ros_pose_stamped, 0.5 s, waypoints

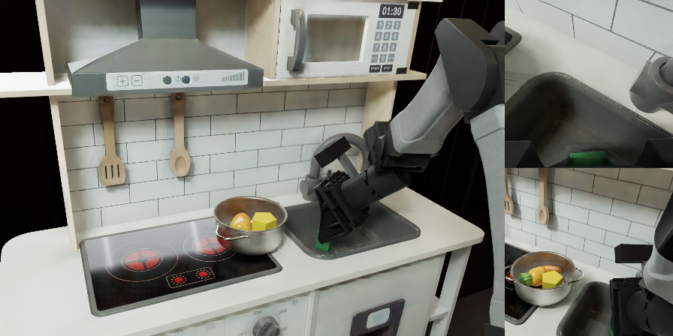R 461 -106 -32, 61 40 -69, 55 -84 0, 33. Camera -113 341 394, 83 -40 -38, -42 -91 5
pose: {position: {x: 0.4614, y: -0.1060, z: -0.0324}, orientation: {x: -0.881, y: -0.261, z: -0.379, w: 0.112}}
gripper: {position: 0.0333}

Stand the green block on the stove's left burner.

pose: {position: {x: 0.4688, y: -0.1156, z: 0.0212}, orientation: {x: -0.876, y: -0.255, z: -0.403, w: 0.068}}
gripper: {position: 0.0000}
